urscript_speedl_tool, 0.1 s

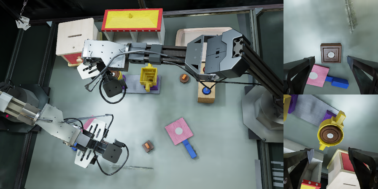R -249 704 370, -12 96 24, -92 -1 -40, 60. L -300 812 121, 2 100 -1, -38 0 -92, 63. Camera 854, -17 92 35, 98 18 0

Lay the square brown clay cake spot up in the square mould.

speedl(in_tool([0.000, 0.000, 0.000, 0.00, 0.00, 0.00]), a=5) # right
rq_move(17) # right
speedl(in_tool([0.000, -0.001, 0.026, 0.00, 0.00, 0.00]), a=5) # left
rq_move(1) # left
